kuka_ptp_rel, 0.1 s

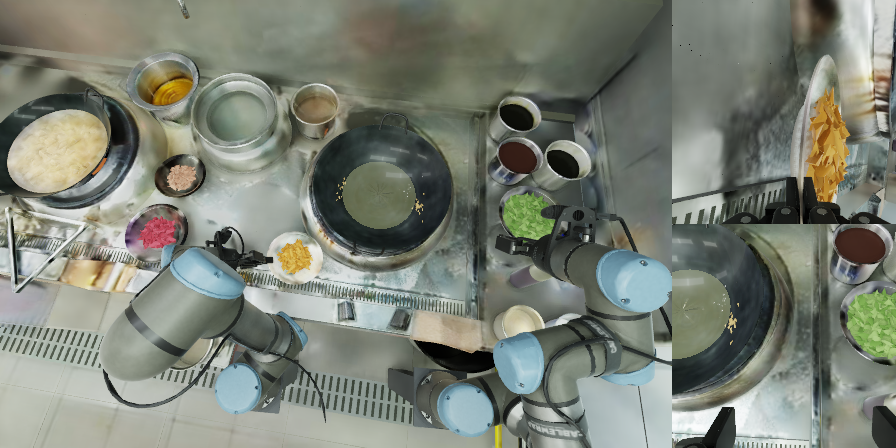R joints -73 -54 -111 -79 83 16, 370 -344 483, 48 0 -88, -1 -100 0, 88. L joints -35 -105 -134 -78 52 59, 373 293 83, 19 -83 -53, 14 -51 85, 5. Camera 109 45 1207, 34 3 -94, 8 -100 0

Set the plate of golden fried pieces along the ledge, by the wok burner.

L: PTP_REL {A1 -0.14, A2 -0.04, A3 0.15, A4 -0.11, A5 0.03, A6 0.06}
L: GRIP(0.0)
